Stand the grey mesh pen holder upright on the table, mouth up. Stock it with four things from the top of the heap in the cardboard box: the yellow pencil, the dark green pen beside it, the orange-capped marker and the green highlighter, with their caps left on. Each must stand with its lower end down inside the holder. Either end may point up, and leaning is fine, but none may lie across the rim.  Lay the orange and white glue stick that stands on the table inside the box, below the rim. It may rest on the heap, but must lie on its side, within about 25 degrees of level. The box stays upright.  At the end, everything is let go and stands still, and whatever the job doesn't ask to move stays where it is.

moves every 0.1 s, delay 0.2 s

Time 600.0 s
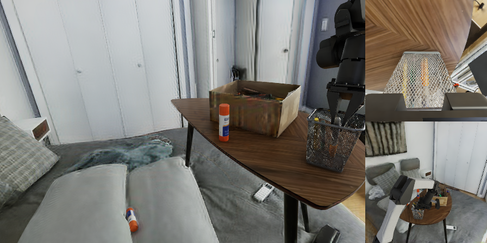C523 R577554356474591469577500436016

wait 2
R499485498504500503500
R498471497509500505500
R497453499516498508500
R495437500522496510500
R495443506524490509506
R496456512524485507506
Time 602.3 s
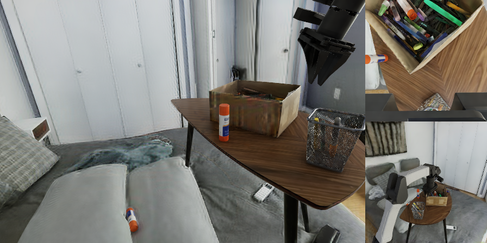C523 R577536384472592526595523520023

R502500534521476494500
R501500534521476494500
R501500534521476495500
R501503532520477495500
R501505527517479496500
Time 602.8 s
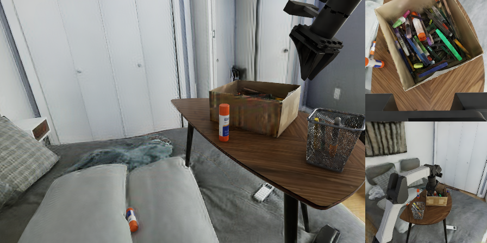C523 R577535396468586540587509549023

R500505522514481496500
R501502515510486498500
R501502513508489498500
R502505511507490499500
R502506510506490499500
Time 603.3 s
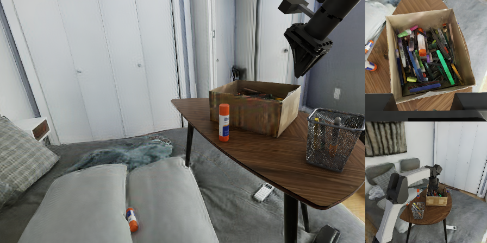C523 R577535403463580547576496565023

R502507510506490499500
R502505510506490499500
R501506509506491499500
R501507506503493499500
R501507503501495499500
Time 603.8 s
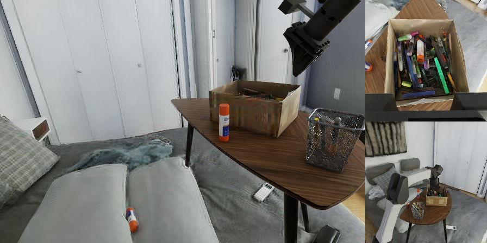C523 R577535407460576550569489572023

R501506501500497500500
R501504501
R501503500
R501503500
R501503500
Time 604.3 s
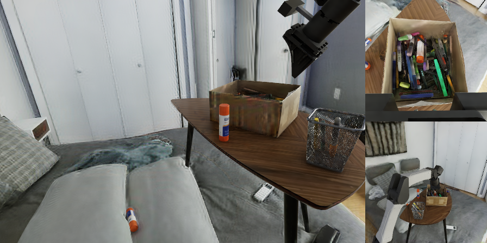C523 R577536408459577550567488573023

R501503499
R501503499
R500502499
hold
hold
